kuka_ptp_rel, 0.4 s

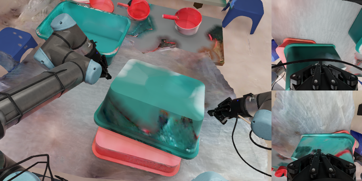R joints 59 -98 118 -103 -61 -105, 462 -285 216, 15 48 -87, -95 31 0, 1. L joints 75 -86 112 -127 -118 66, 511 187 219, 5 -50 -87, 99 11 0, 0. Camera -6 1 956, 55 6 -84, 24 -97 9

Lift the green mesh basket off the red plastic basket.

R: PTP_REL {A1 -0.38, A2 -0.63, A3 1.74, A4 -0.90, A5 -0.05, A6 -0.43}
R: GRIP(0.0)
L: PTP_REL {A1 -0.17, A2 -0.37, A3 1.80, A4 -1.52, A5 0.04, A6 -0.19}
